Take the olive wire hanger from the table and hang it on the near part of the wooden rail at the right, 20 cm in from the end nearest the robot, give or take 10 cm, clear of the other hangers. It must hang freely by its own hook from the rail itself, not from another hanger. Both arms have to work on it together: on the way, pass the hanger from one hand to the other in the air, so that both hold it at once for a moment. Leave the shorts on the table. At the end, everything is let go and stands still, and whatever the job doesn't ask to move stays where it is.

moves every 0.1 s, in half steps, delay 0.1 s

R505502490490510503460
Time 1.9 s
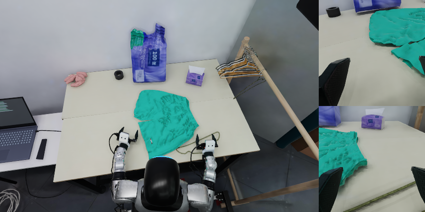C557 R565747361499512599600500501082e551739269 L455748372525515596597504474082e448738280

R511502479478520505460
R512502471470526510465
R512502471471528512484
R514506469469528512494
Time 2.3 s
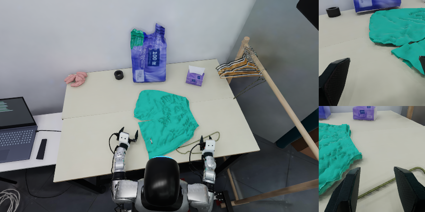C557 R567747357511526596599502488035e550739268 L455748372525515596597504474082e448738280

R514508467468528510500
R512510467468528510500
R512516467468528510500
R512522467468526510500
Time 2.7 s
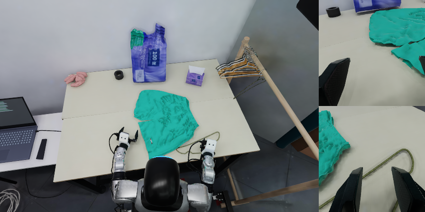C557 R570748352525543587595504470034e548740271 L455748372525515596597504474082e448738280

R510524469472522507500
R509522474476518505500
R505514484486510503500
R503512488488508503500
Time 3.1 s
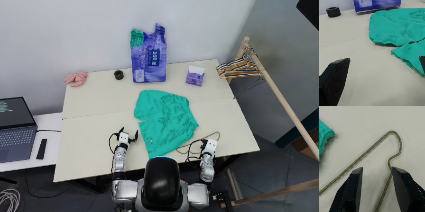C557 R572751347533555576591502459034e545740275 L455748372525515596597504474082e448738280

R501512488488510505500
R501512488486512505500
R503514486486512505500
R503512486486510503500
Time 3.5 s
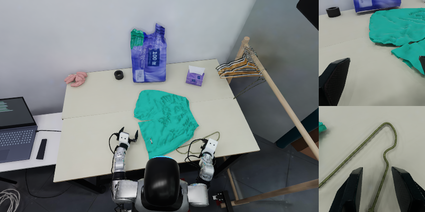C557 R572753346536560571589501454034e544741278 L455748372525515596597504474082e448738280

R501508490492506502500
R500504494
hold
hold
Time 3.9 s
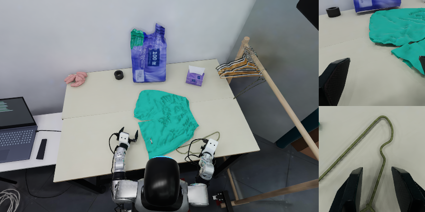C557 R572754344537564568587501451034e543741280 L455748372525515596597504474082e448738280

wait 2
R500506500
R502512500
R502514500
R500516502
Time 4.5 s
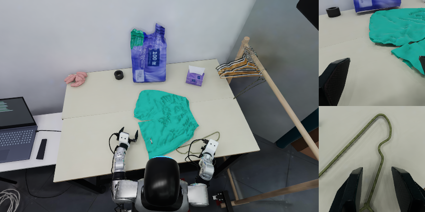C557 R573755344538564567587501450034e543741279 L455748372525515596597504474082e448738280

R502516502500500500500
R502514502
R500514502
R500516502
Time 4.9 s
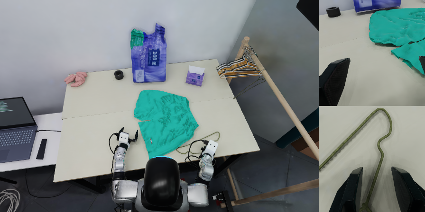C557 R573758344538564567587501450034e543741277 L455748372525515596597504474082e448738280

R500514502
R498514504
R498514504
R498518502
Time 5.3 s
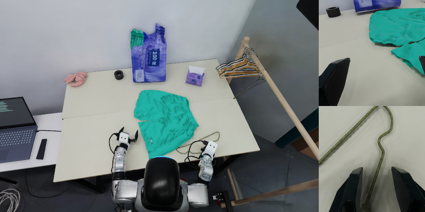C557 R573760344538564567587501450034e543741276 L455748372525515596597504474082e448738280

R498518502
R498518502
R498520500
R500500500500500500500
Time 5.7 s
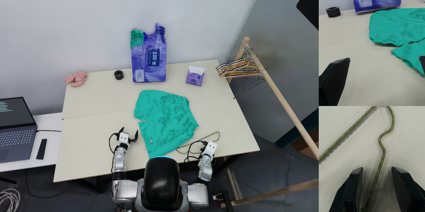C557 R574762345539562568587501450034e542741274 L455748372525515596597504474082e448738280

R500500500500500500500
hold
hold
R500502500500500500466
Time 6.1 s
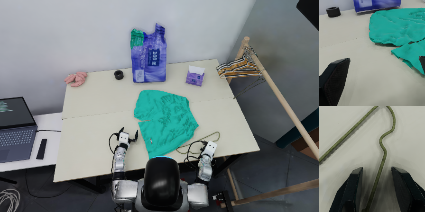C557 R573762345538562568587501450034e542741274 L455748372525515596597504474082e448738280

R500502500500500500466
R500502498500500500480
R498506496
R498506498
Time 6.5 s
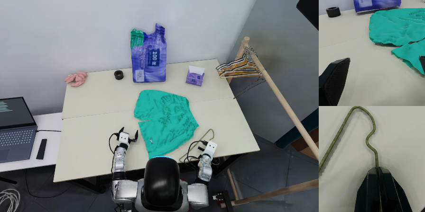C557 R574761345539561569587502450003e542741274 L455748372525515596597504474082e448738280

R498506498
R500506498
R500506498
R500506496
R498506496
R498506498
R500506498
R500506496
R498506496
R498506498
R500506498
R500506498
R500506496
R498504498
R498504498
R498506498
R498506498
R498506498
R498504498
R500504498
R500504496
R498504498
R498504498
R498506498
R498504498
R500504498
R492476504500488500498 L516492501494506492460
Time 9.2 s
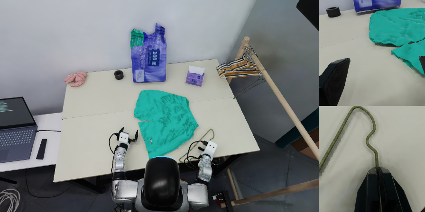C557 R574761345539561569587502450003e543741274 L455748372525515596597504474082e448738281

R485448511504476500498 L532484502489510485460
R481428517508472500498 L542480502485514479472
R471426528512466499498 L550478501481518473491
R464438530512460499498 L558474501476520469500
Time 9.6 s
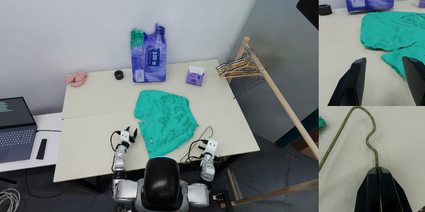C557 R571752348529559575593501463003e548740276 L461745373533518593594492468041e448738284

R458450534514454499498 L562472501474522467500
R454460538514454501498 L564472501472522467500
R452464543516454501498 L564474499472522467500
R452466543514454501498 L564474499472522467500
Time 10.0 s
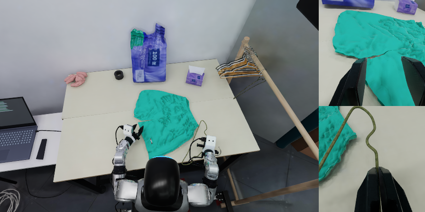C557 R566746353511554583599502485003e555737278 L471739374547522586587472459041e448736290

R452464543516454499498 L564474499472522465500
R454464542516454499498 L566474498472524465500
R454466542516454501498 L566476496472524465500
R456464542516454501498 L566476496472524465500
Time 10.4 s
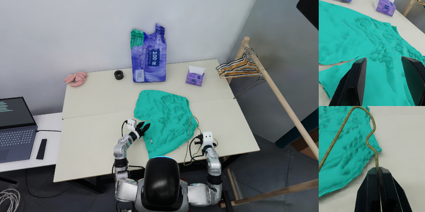C557 R557740360485547587599501516003e562732280 L484733375564523574572448454041e452734300

R458464540516454499498 L566474498472524465500
R462464540516456499498 L566474498472524465500
R464464540516456497498 L568472498472524465500
R466464540516458497498 L568472498472524465500
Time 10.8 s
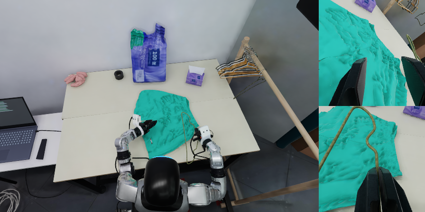C557 R548735367460540583590499544003e567727285 L495727376576518562554429455041e456730309

R470466536514460497498 L564472497474524469500
R476470531512466497498 L556476497479520473500
R483474527512474497498 L548478495483518477500
R493480518508486500498 L532484496489512485500
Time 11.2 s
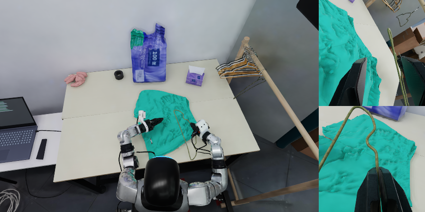C557 R542731372443536574578495563003e568724292 L504723376585513551537416460041e461726314

R497480514508488500498 L526484497491512486500
R495478514508488500498 L528482497493510486500
R495476516510488499498 L530482496493512486500
R499476516508490500498 L526482497493510488500e499488510
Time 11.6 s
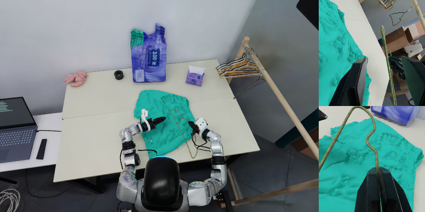C557 R540730374437535570572494569003e567722296 L507722376588510547529412463041e462724316

R499476514508490500498 L522482497495510490500
R497476514508490500498 L522480497495508490500
R497476514508492500498 L526480497495508490500
R499478512508494502498 L520482499498506492500
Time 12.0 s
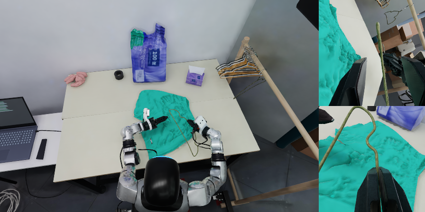C557 R538729376433534566568492573003e567720298 L510721376590507544524409466041e462722317

R503480510506498502498 L514486497500506494500
R504482508506500502498 L508488498
R504480508506500502498 L508488498
R504478508506500502498 L506488500
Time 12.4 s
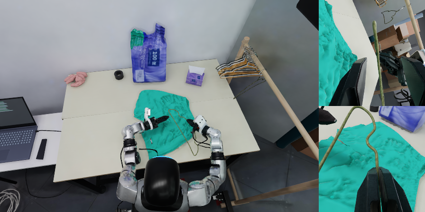C557 R538729376432534565567492574003e566720299 L511720376590506543522408467041e462722318

R504478508506502502498 L506488500
R504478506506502502498 L506490498
R504480506506502502498 L506490498
R504480506506502502498 L506490498
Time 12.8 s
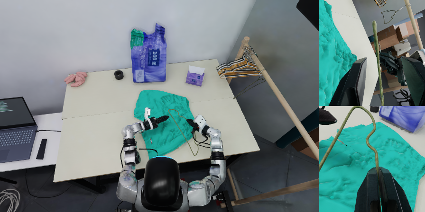C557 R538729376431534565566492575003e566720299 L511720376590506542521408467041e462722318

R506480506506502502498 L506490498
R506480506506502502498 L506490498
R506480506 L506490498
R506480506 L506490498
R504480506 L506490498
R504480506506502502498 L506490498
R504482506 L504490498
R504484506 L506490498
R504484506 L506490498
R504484506 L506490498
R504484504 L506490498
R504484504 L504490498
R504484506 L504494498
R506486506 L502496498
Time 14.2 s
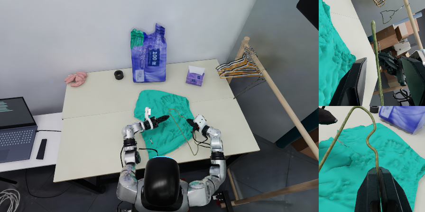C557 R538729376432533565566491574003e566720299 L511719376591505542521408466041e462721318

R506486506
R506486506
R504486504
R504484504
R504484504
R504486504
R506486506
R506486506
R504486504 L514510507498498496500
R504486504 L529518512496498494500
R504484504 L529520514496498494500
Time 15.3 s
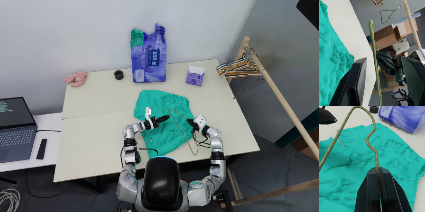C557 R538729376432533565566491574003e566720299 L514719376591503542518408466041e463721318

R504486506 L527518515
R506486506 L525512513
R504486504 L525508511
R504486504 L521508509
